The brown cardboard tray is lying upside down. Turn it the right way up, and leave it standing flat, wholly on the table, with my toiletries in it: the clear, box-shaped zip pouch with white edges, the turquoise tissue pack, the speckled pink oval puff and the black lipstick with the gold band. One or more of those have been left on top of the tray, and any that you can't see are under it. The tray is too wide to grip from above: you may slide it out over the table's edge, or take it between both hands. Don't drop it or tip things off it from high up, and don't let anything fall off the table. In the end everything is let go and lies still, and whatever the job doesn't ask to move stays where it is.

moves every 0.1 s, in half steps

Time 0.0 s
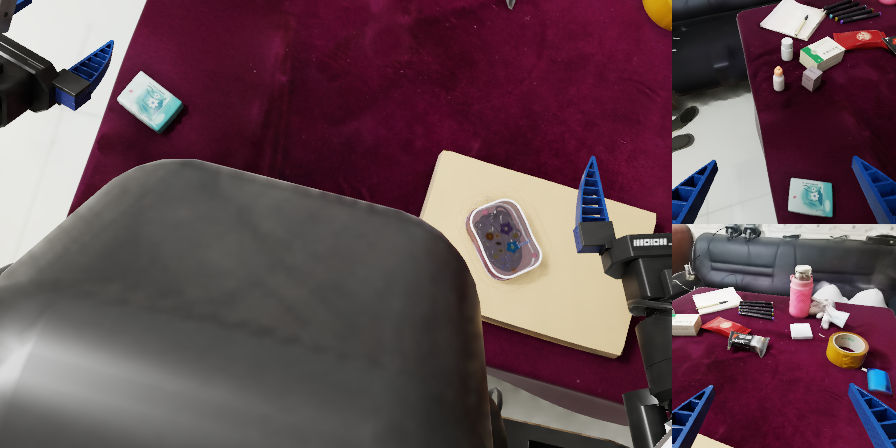C580 R583678299496527596600499504102e543664179 L430682336539556573588501452102e408673229

R480526489484492496500
R460552478471486494500
R432580468453474491500e562464469
R417600458442468488500e580468480
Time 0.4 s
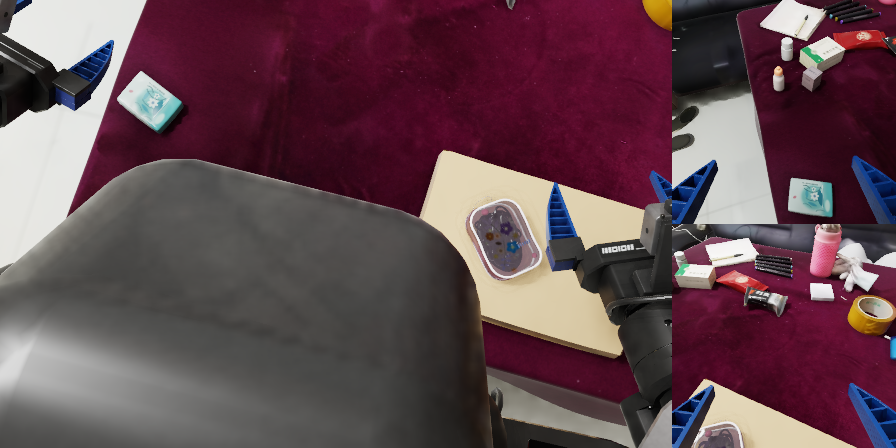C580 R574691293488552585599497516102e551660177 L430682336539556573588501452102e408673229

R409604454435462484500
R411600460433464486500
R429582479455472488500
R445572491475480493500
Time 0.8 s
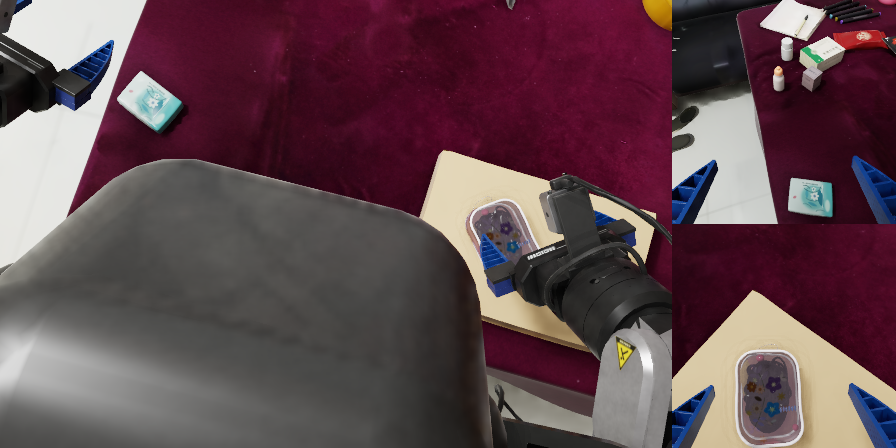C580 R559711286480581555593498537102e564661184 L430682336539556573588501452102e408673229

R465562496487490500500e521498515
R480548502e518494503
R496528499
R497512497
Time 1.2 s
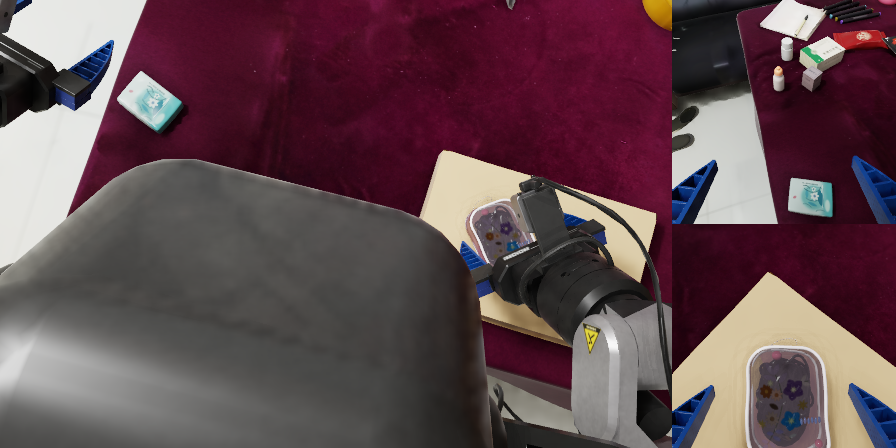C580 R556719286478583551592500540102e566661185 L430682336539556573588501452102e408673229

hold
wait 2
R502520499500500500491
R506536500500500500491
R505544496498502501481
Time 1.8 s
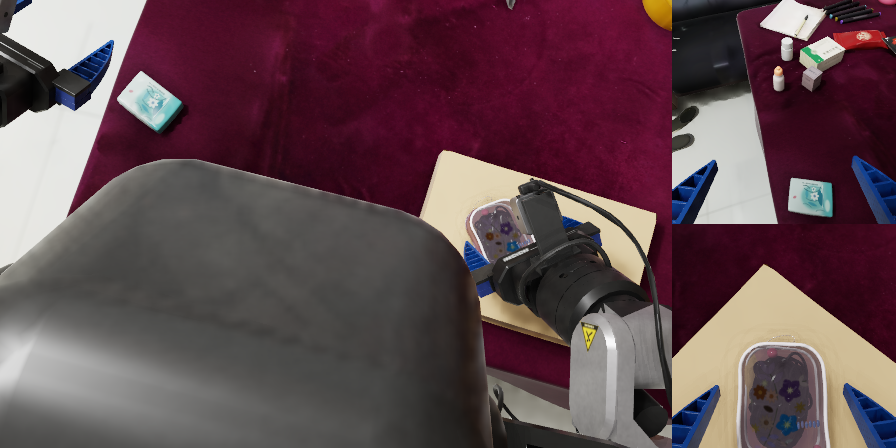C580 R557724286478583552592499540091e566661185 L430682336539556573588501452102e408673229

R501540498498502501481
R498526499500500500481
R498514501501500502481
R498504501501500502481
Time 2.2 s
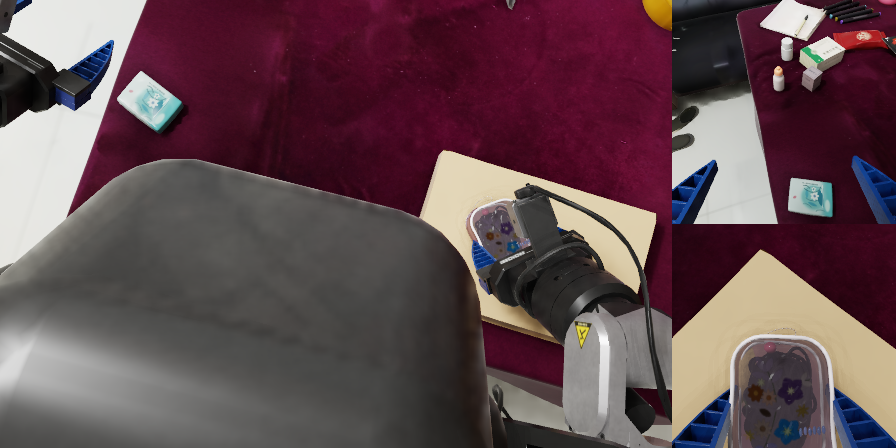C580 R557728286478583552592499540067e565662185 L430682336539556573588501452102e408673229

R498502499500500500481
R506478515500502500481
R515454531500504500491
R542458584502510499491
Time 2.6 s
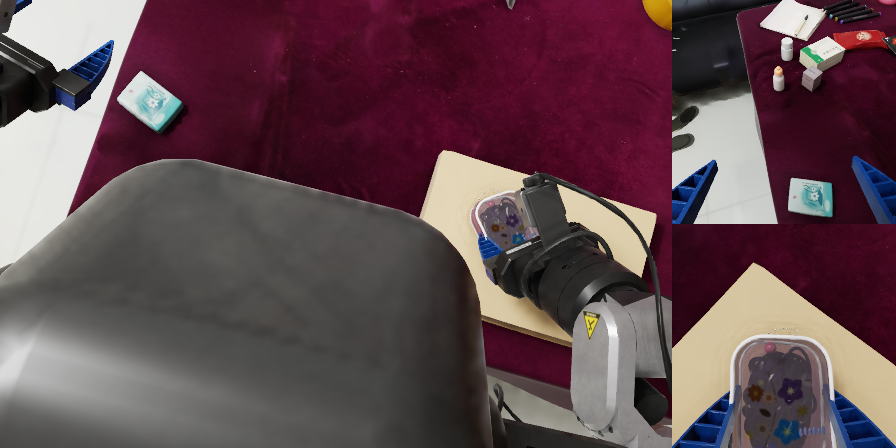C580 R559724290479583551593501537062e567663191 L430682336539556573588501452102e408673229

R561482622502518499491
R571492640504520499490
R566494639502520499490e536508629
R564496639502520499490e530496629
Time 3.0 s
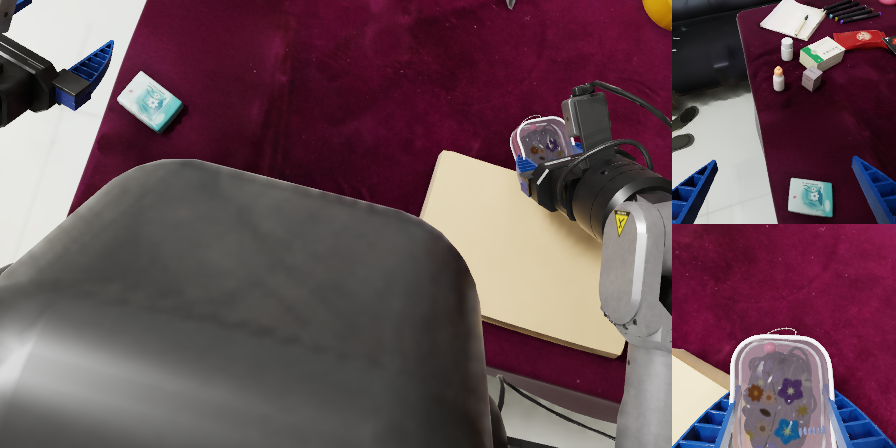C580 R573723316487583554597500523062e573667214 L430682336539556573588501452102e408673229

R566496639501520498490
R546520614500514500490
R524542593502506501490
R507556550
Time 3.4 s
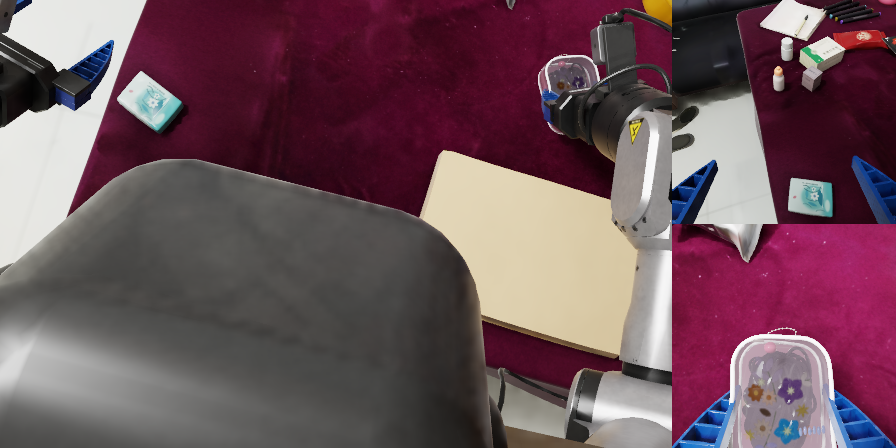C580 R582729337492583556599499515062e574665234 L430682336539556573588501452102e408673229

R499550523
R495546506
R495540504
R494522502
